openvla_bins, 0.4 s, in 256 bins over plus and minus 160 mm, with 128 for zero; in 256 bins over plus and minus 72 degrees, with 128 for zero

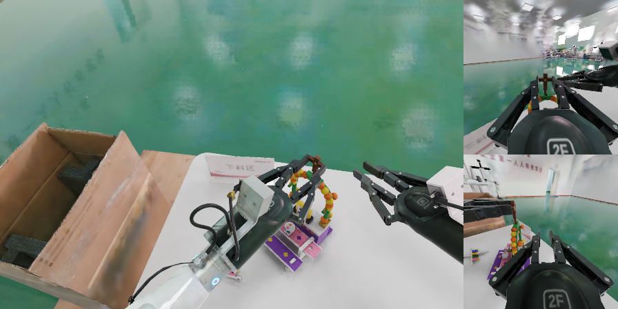R 269 34 564, -49 -50 72, 83 -53 20, 23. L 156 22 532, 73 -62 28, 66 53 -53, 33. Camera 719, -12 -64 -76

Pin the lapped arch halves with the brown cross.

128 128 128 128 128 128 61 129 131 130 128 128 128 36
